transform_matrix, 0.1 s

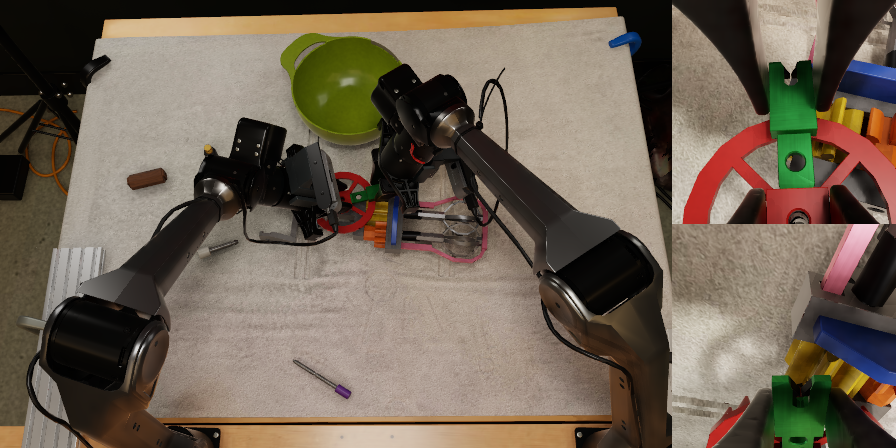R 379 11 75, -8 34 -94, -98 -22 0, 21. L 365 72 73, 15 -69 -70, -98 -22 0, 26. Camera -33 17 968, 37 6 -93, 0 -100 -7
right matrix: 0.207 -0.975 -0.077 0.379 -0.915 -0.220 0.337 0.011 -0.345 0.000 -0.938 0.075; gripper: 0.021
left matrix: 0.151 -0.976 0.154 0.365 -0.688 -0.216 -0.693 0.072 0.710 -0.001 -0.704 0.073; gripper: 0.026

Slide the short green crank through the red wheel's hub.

right matrix: 0.208 -0.975 -0.072 0.378 -0.917 -0.220 0.333 0.015 -0.341 -0.003 -0.940 0.076; gripper: 0.000
left matrix: 0.151 -0.976 0.154 0.365 -0.688 -0.216 -0.693 0.072 0.710 -0.001 -0.705 0.074; gripper: 0.000
